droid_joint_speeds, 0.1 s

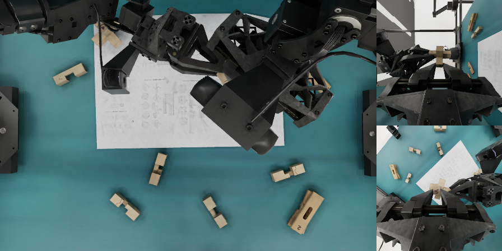R joints -17 1 0 16 80 -67, 57 -72 258, -22 21 -95, 66 75 2, 18. L joints 30 20 20 -110 68 -136, 93 -46 231, -50 -87 0, 0 0 -100, 18. Camera -4 6 698, 2 0 -100, 1 -100 0

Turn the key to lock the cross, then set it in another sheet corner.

[-0.05, 0.38, -0.50, 0.04, 0.60, -1.39, 1.00, 0.00, 0.00, 0.00, -0.01, 0.00, 0.00, 1.00]
